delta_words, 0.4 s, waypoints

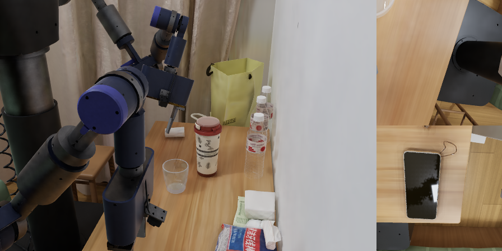R -98 490 498, -4 100 0, -14 0 -99, 90. L -107 497 1019, -30 91 -27, -92 -35 -16, 90. Camera 680, 0 44 90, 100 0 0

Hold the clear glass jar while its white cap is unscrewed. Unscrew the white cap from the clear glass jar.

R tipaway 0 L left 47 down 1 near 120 tipnear 11 cw 28 tipright 7 close 1
